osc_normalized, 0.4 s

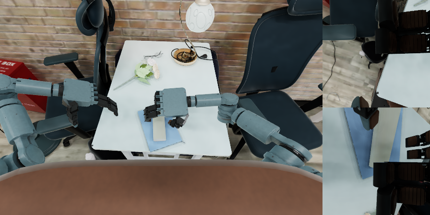R 393 -6 68, 18 4 -98, -34 -94 -10, 75, tips -74 -64 115, -92 -149 119, -71 -165 115, -14 -81 62, 5 -92 53. L 394 298 91, -24 38 -89, 58 -68 -44, 145, tips -82 47 121, -117 208 89, -91 220 84, -12 82 61, 8 92 53. Base. Head 0 56. Camera 61 -2 640, 57 0 -82, 0 -100 0

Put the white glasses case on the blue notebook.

[-0.058, -0.458, 0.142, 0.002, -0.006, 0.006, -0.08, 0.000, 0.000, 0.000, -0.003, -0.007, 0.000, 0.000, 0.000, 0.000, 0.000, 0.000, 0.000, 0.000, 0.000, 0.000, 0.000, 0.000, 0.000, 0.000, 0.000, 0.000, -1.00, 0.000, 0.000, 0.000, 0.000, 0.000, 0.000, 0.000, 0.000, 0.000, 0.000, 0.000, 0.000, 0.000, 0.000, 0.000, 0.000, 0.000, 0.003, 0.000, 0.000]
